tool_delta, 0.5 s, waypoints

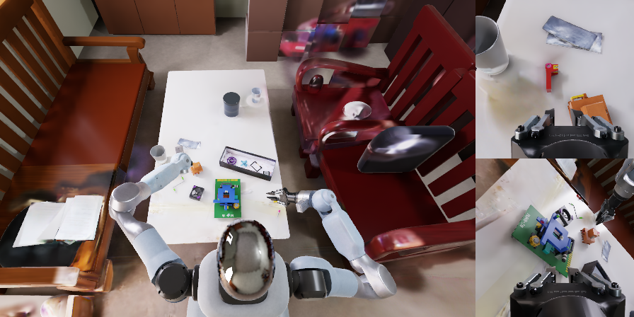R 178 1172 518, -72 60 34, -26 -69 68, 19. L -287 1299 764, -10 89 45, 98 0 22, 25. Camera 1383, 2 85 53, 100 -2 0

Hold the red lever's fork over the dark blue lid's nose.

R501500500500500500499 L522474529502503498499
